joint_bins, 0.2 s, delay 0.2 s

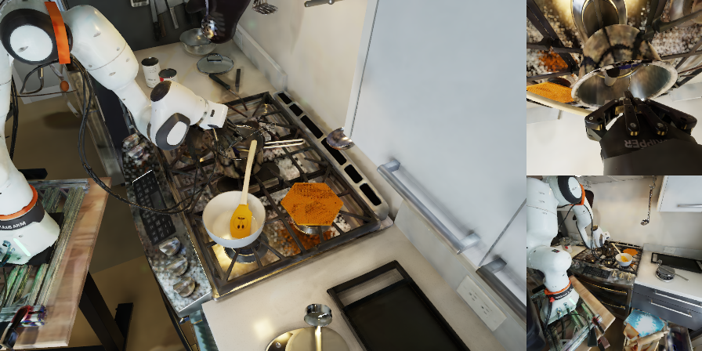R joints 27 24 -8 -134 -16 202 25, 615 258 147, 61 27 -74, -27 95 13, 4. Camera 608 -735 978, 5 70 -71, 100 -8 0

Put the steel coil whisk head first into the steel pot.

127 130 129 129 128 128 128 1
